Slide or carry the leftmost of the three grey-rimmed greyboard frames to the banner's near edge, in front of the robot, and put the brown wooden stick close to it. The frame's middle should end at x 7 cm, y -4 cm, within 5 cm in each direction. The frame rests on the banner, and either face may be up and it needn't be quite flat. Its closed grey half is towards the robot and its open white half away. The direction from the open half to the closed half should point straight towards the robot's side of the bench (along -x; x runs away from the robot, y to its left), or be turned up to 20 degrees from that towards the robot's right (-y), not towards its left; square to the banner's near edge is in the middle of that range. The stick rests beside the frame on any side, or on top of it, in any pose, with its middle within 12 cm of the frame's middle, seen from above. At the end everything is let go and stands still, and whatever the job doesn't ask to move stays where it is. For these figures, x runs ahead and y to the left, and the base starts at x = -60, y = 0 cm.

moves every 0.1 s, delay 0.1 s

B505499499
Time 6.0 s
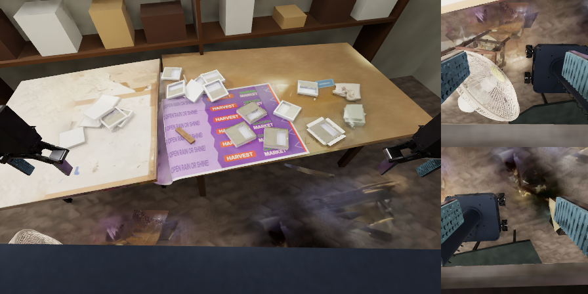C554 R611617319497600501600503496086 L396618320500600500600500499087 E500554

R498500501 L498500502 B510497499
R498500501 L498500503 B514496500
L499500502 B517495500
B518494500
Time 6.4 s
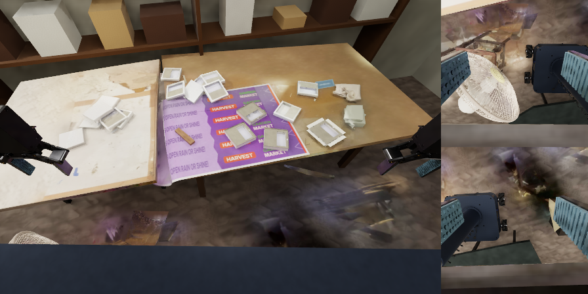C554 R611612312497600501600503496086 L395613314500600500600500499086 E500554

B518494500
B518494500
B518494500
B518495500
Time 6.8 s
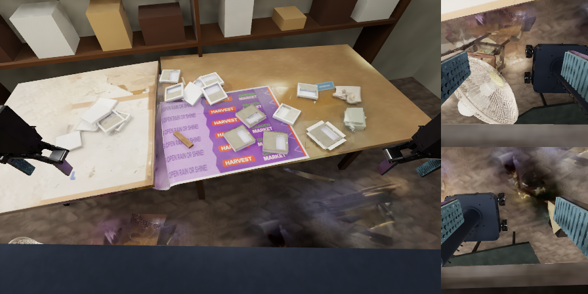C554 R611615315497600501600503495086 L395617319500600500600500498086 E500554

B518495500
B518494500
B518494500
B518494500
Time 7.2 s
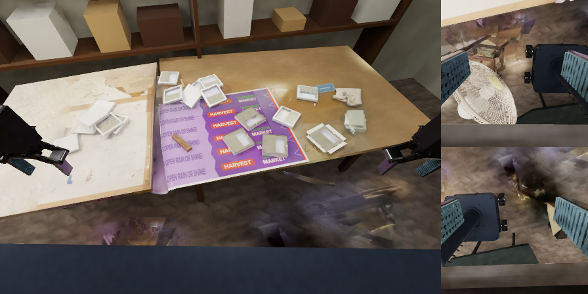C554 R609615315497600501600503496086 L393616315500600500600500499086 E500554

B518494500
B518494500
B518494500
B518494500
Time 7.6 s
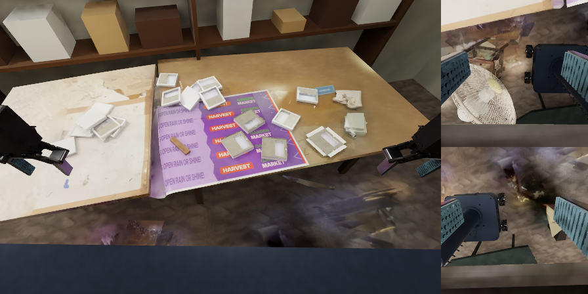C554 R614614313497600501600503496086 L399615313500600500600500500086 E500554

B518494500
B518494500
B518495500
B518495500
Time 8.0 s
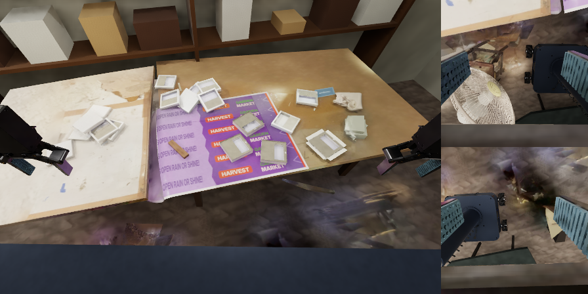C554 R610617313497600501600503496086 L394619315500600500600500499086 E500554

B518495500
B518494500
B518494500
B518494500
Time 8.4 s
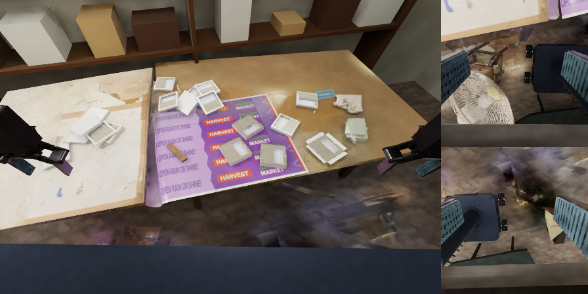C554 R613618314497600501600503496086 L398619315500600500600500499086 E500554

B518494500
B518494500
B518494500
B518494500
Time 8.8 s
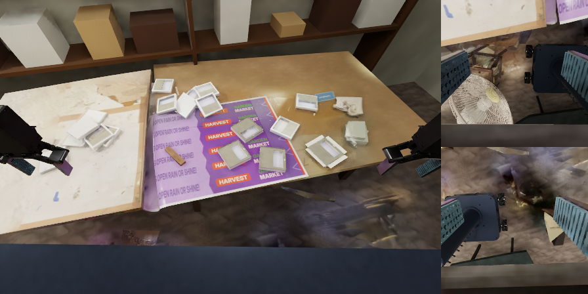C554 R611619313497600501600503495086 L395620315500600500600500498086 E500554

B518494500
B518494500
B518494500
B518494500
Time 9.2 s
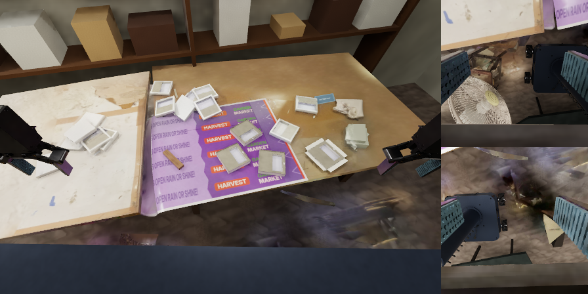C554 R609618314497600501600503496086 L394619314500600500600500500086 E500554

B518494500
B518495500
B518495500
B518495500
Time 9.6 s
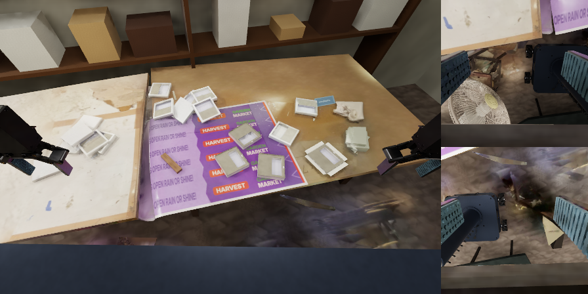C554 R608617315497600501600503496086 L393618315500600500600500499086 E500554

B518494500
B518494500
B518494500
B518494500
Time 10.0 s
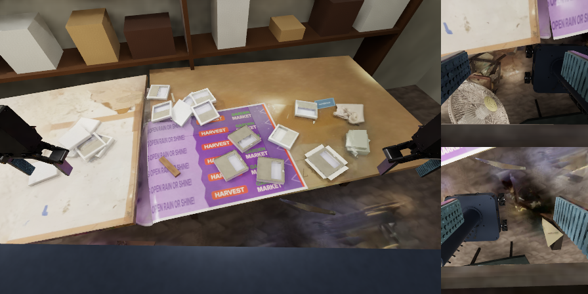C553 R611617316497600501600503497086 L395618315500600500600500500086 E500554

B518494500
B518494500
B518494500
B518494500
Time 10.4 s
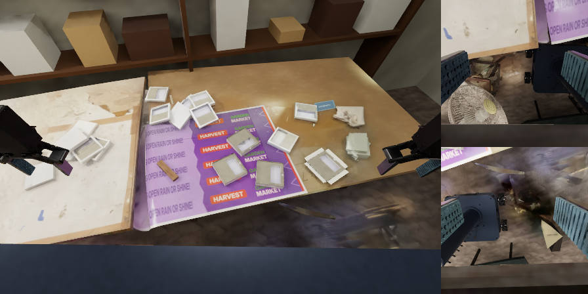C554 R608619316497600501600503496086 L392620316500600500600500499086 E500554

B518494500
B518494500
B518494500
B518494500
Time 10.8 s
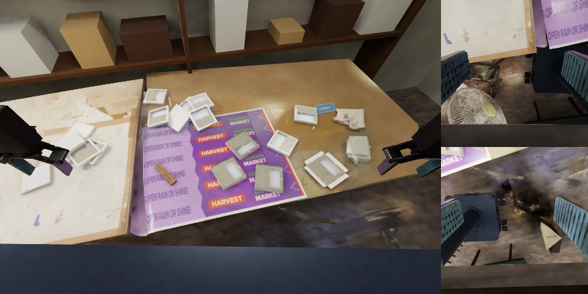C554 R612615312497600501600503496086 L396616312500600500600500499086 E500554

B518495500
B518495500
B518495500
B518494500
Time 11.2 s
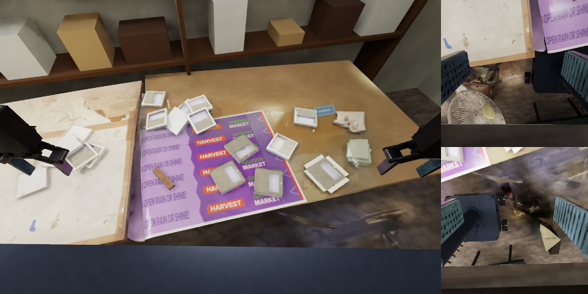C553 R607619314497600501600503496086 L391620316500600500600500499086 E500554

B518494500
B518494500
B518494500
B518494500
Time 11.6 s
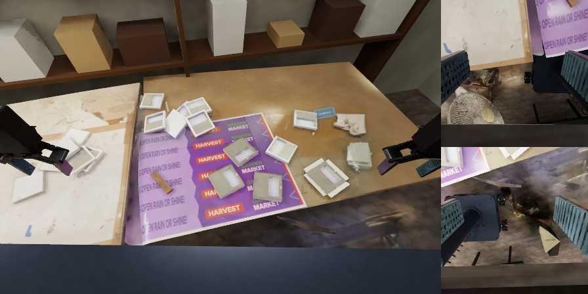C554 R611617315497600501600503497086 L396619314500600500600500500086 E500554

B518494500
B518494500
B518494500
B518494500
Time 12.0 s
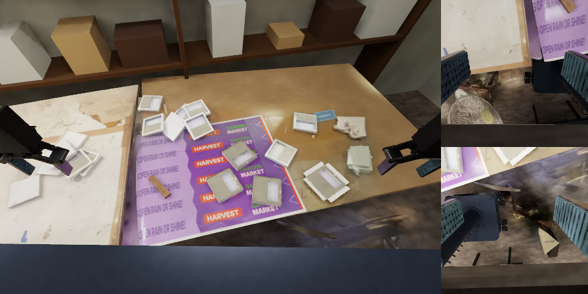C553 R612616318497600501600503496086 L397618318500600500600500500086 E500554

B518494500
B518494500
B518494500
B518495500
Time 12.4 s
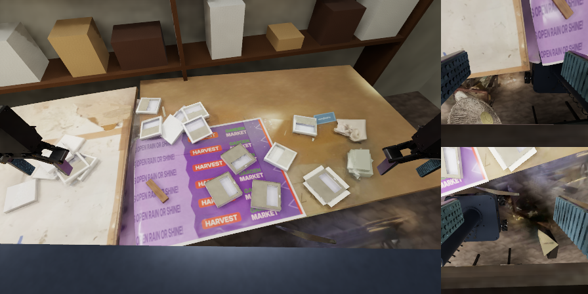C554 R610615313497600501600503496086 L394617313500600500600500499086 E500554

B513496500
B508497500
hold
hold
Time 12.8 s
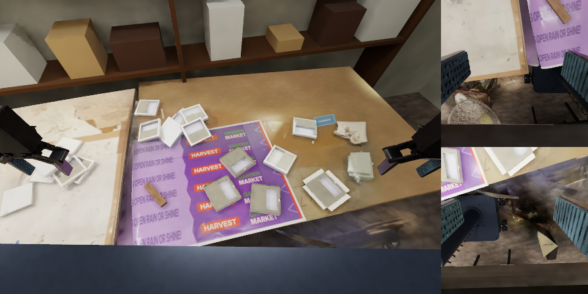C553 R610617314497600501600503495086 L394618316500600500600500499086 E500554

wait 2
L500500502
L501502507500497500500
L503505514500494501500
L505509520500491502500
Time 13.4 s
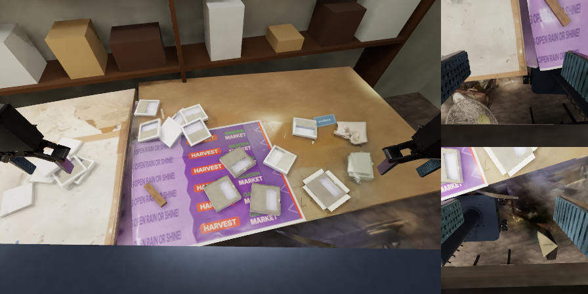C553 R608613312497600501600503496086 L393615314500600500600500503086 E500554

L509513526500489502500
L512516531500488501500
L517520534500486501500
L522526537500484502500
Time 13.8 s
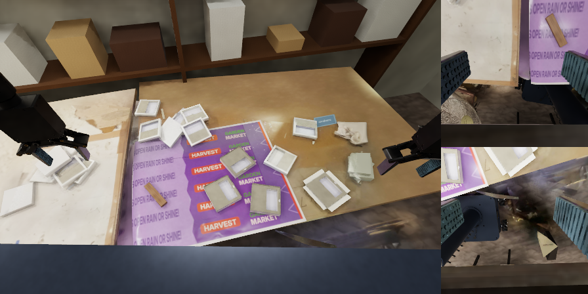C554 R606616313497600501600503495086 L395624329498600500598502521086 E500554

L528530538500483502500
L535535537501483502500
L541541534501482501500
L547544529501482501500
